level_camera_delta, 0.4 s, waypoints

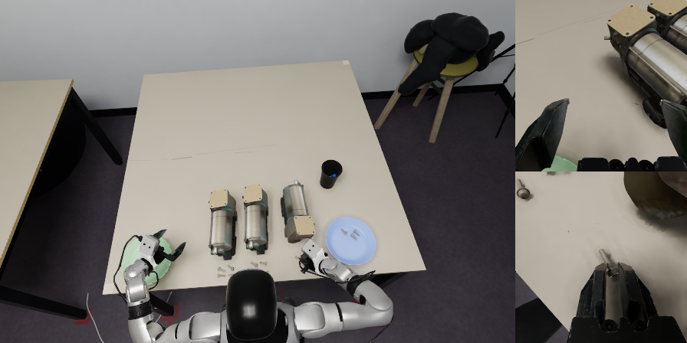R 141 1144 324, -50 74 45, 67 1 74, 9. L -301 1006 355, 49 35 80, 86 -2 -51, 81. Camera 1174, -2 85 52, 100 2 0

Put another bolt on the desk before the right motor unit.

R489510495499500500491 L500500500500500500501
